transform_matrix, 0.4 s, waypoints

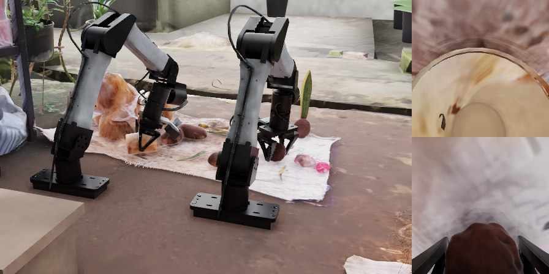R 362 -254 18, 3 5 -100, 83 -56 0, 67. L 283 152 29, -22 30 -93, -85 -53 3, 67. Camera -894 -436 524, 90 29 -34, 31 -95 1
right matrix: 0.561 0.827 0.027 0.362 0.826 -0.562 0.046 -0.254 0.053 -0.003 -0.999 0.018; gripper: 0.067
left matrix: 0.487 -0.845 -0.219 0.283 -0.790 -0.534 0.301 0.152 -0.372 0.027 -0.928 0.029; gripper: 0.067

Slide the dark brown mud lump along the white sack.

right matrix: 0.561 0.827 0.028 0.362 0.826 -0.562 0.045 -0.254 0.053 -0.003 -0.999 0.018; gripper: 0.058
left matrix: 0.488 -0.845 -0.218 0.284 -0.791 -0.534 0.299 0.152 -0.369 0.026 -0.929 0.030; gripper: 0.060
